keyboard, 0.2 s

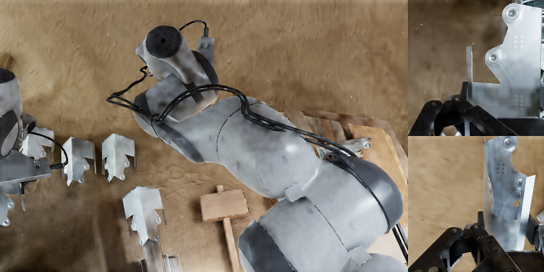R -77 877 564, 0 95 31, -2 31 -95, 49. L -472 847 251, -29 88 -38, -84 -43 -34, 80. Camera 975, 0 90 43, 100 0 0

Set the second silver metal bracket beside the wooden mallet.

R> f1 x40 L> f2 x40
